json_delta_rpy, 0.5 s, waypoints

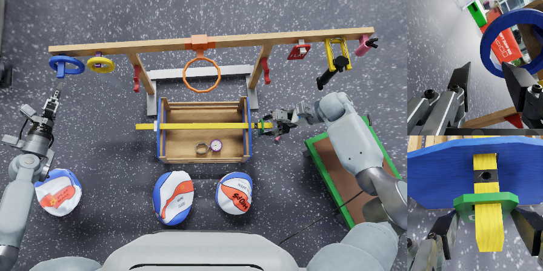R 448 -238 145, -1 64 -77, 100 2 0, 56. L 542 497 330, 98 -17 -12, 2 -51 86, 33. Camera 155 -8 1213, 24 1 -97, 0 -100 -1

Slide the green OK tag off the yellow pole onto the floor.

{"right": {"position": {"x": 2.4, "y": -41.6, "z": 1.1}, "rotation": {"roll": -0.1, "pitch": 0.0, "yaw": -0.5}, "grip": 0.43}, "left": {"position": {"x": 1.0, "y": 0.0, "z": 2.0}, "rotation": {"roll": 0.0, "pitch": -0.2, "yaw": -0.1}, "grip": 0.34}}
